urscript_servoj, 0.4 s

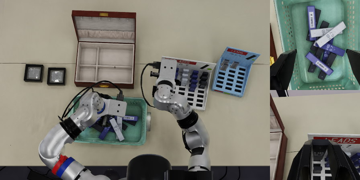R joints -71 -19 22 11 80 51 -74, 433 -63 200, 88 -10 -46, -11 -99 1, 19. L joints -78 70 -58 -12 -21 40 -80, 270 125 132, -2 -33 -95, -99 12 -2, 69. Camera 1 35 1367, 28 1 -96, 3 -100 0
servoj([-1.2471, -0.3363, 0.3803, 0.1834, 1.4045, 0.8825, -1.2914]) # right
rq_move(194) # right
servoj([-1.3664, 1.2236, -1.0124, -0.2167, -0.3692, 0.6917, -1.3936]) # left
rq_move(33) # left

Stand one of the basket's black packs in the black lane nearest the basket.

servoj([-1.2391, -0.3353, 0.3808, 0.1733, 1.4024, 0.8779, -1.2948]) # right
rq_move(236) # right
servoj([-1.3418, 1.2332, -1.0012, -0.1888, -0.4154, 0.6580, -1.3917]) # left
rq_move(31) # left
